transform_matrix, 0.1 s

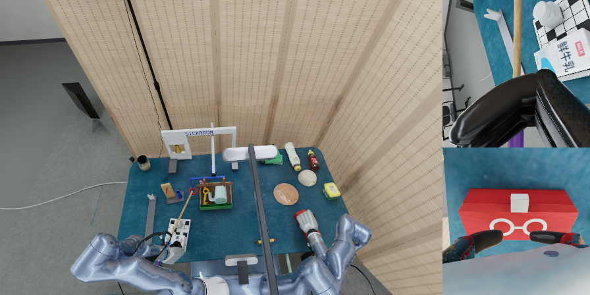R 290 -383 99, 12 -30 -95, 95 32 2, 30, tips -6 95 117, -23 118 144, -25 79 89, -39 79 74, -58 82 68. L 212 348 162, 54 56 -63, -29 -58 -76, 17, tips 2 98 117, 24 113 142, 24 77 86, 39 75 74, 56 75 66. Camera -57 62 1249, 62 -1 -79, -5 -100 -3
right matrix: -0.296 0.948 0.116 0.290 0.901 0.318 -0.296 -0.383 -0.318 0.016 -0.948 0.099; gripper: 0.030; thumb: -0.006 0.095 0.117; index: -0.023 0.118 0.144; middle: -0.025 0.079 0.089; ring: -0.039 0.079 0.074; little: -0.058 0.082 0.068
left matrix: 0.790 -0.285 0.543 0.212 -0.593 -0.579 0.559 0.348 0.155 -0.764 -0.627 0.162; gripper: 0.017; thumb: 0.002 0.098 0.117; index: 0.024 0.113 0.142; middle: 0.024 0.077 0.086; ring: 0.039 0.075 0.074; little: 0.056 0.075 0.066

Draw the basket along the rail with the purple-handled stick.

right matrix: -0.297 0.948 0.118 0.290 0.900 0.319 -0.297 -0.383 -0.319 0.018 -0.948 0.099; gripper: 0.036; thumb: -0.006 0.095 0.116; index: -0.023 0.117 0.144
left matrix: 0.792 -0.284 0.541 0.208 -0.591 -0.579 0.562 0.350 0.154 -0.764 -0.626 0.162; gripper: 0.000
